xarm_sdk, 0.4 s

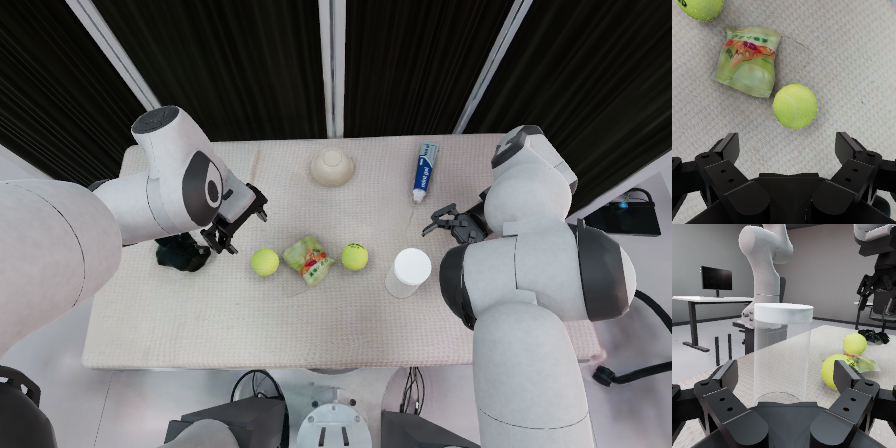R 457 -193 100, -63 78 -2, 78 63 5, 85. L 440 221 133, -13 -21 -97, -86 52 0, 85. Camera 181 11 858, 38 3 -92, 10 -100 1
right.set_servo_cartesian([457.0, -192.9, 100.3, 107.0, -87.1, -158.3])
right.set_gripper_position(846)
left.set_servo_cartesian([440.5, 220.8, 133.0, 180.0, -14.2, -121.1])
left.set_gripper_position(850)

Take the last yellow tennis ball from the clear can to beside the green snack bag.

right.set_servo_cartesian([455.4, -197.1, 122.6, 99.0, -88.0, -148.8])
right.set_gripper_position(850)
left.set_servo_cartesian([437.0, 221.5, 134.0, 180.0, -14.2, -120.9])
